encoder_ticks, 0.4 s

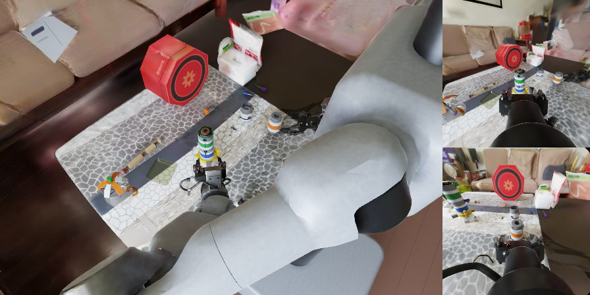R joints -48 23 -65 99 61 36 41, 299 -323 72, 80 5 -60, 7 -100 0, 79. L joints 4 -32 92 -112 -55 -18 -27, 382 63 193, 63 -62 -47, -70 -71 -1, 57. Camera 28 449 992, 36 -46 -82, -79 -62 0
1506,2305,1303,3180,2742,2458,2512,79,2098,1681,3091,779,1423,1839,1739,57

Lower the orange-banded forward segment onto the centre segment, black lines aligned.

1517,2307,1355,3176,2803,2377,2461,80,2098,1681,3091,779,1423,1839,1739,57
